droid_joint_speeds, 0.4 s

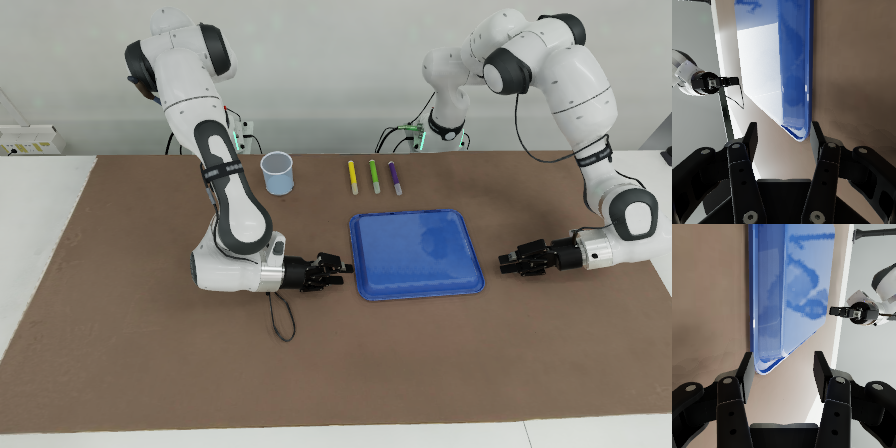R joints 12 41 7 -89 73 114 145, 620 17 58, -15 90 -41, -6 40 91, 53. L joints -5 40 30 -94 -70 77 -129, 601 414 55, -4 -91 -40, 1 40 -92, 53. Camera 1051 -32 875, -58 3 -81, 4 100 2

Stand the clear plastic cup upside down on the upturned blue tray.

[-0.10, -0.19, -0.02, -0.13, -0.04, -0.13, -0.05, 0.39, 0.08, -0.04, 0.08, 0.14, 0.04, -0.18, -0.10, 0.41]
